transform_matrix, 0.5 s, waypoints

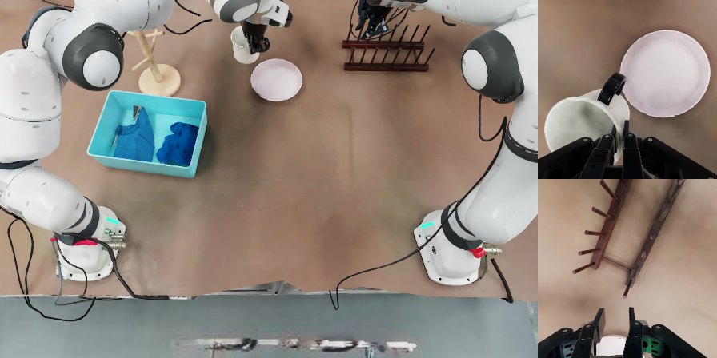R 620 -291 185, 10 19 -98, -89 -42 -17, 32. L 569 63 154, 13 9 -99, -83 -53 -16, 8. Camera -282 10 1094, 39 0 -92, 1 -100 1
right matrix: 0.439 -0.893 0.101 0.620 -0.889 -0.416 0.190 -0.291 -0.128 -0.174 -0.976 0.185; gripper: 0.032
left matrix: 0.535 -0.835 0.129 0.569 -0.845 -0.527 0.092 0.063 -0.009 -0.158 -0.987 0.154; gripper: 0.008

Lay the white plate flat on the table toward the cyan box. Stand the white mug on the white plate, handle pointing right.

right matrix: 0.024 -1.000 0.013 0.719 -1.000 -0.024 0.010 -0.390 -0.009 -0.014 -1.000 0.165; gripper: 0.037
left matrix: 0.533 -0.836 0.128 0.523 -0.846 -0.527 0.081 -0.028 0.000 -0.151 -0.988 0.130; gripper: 0.000
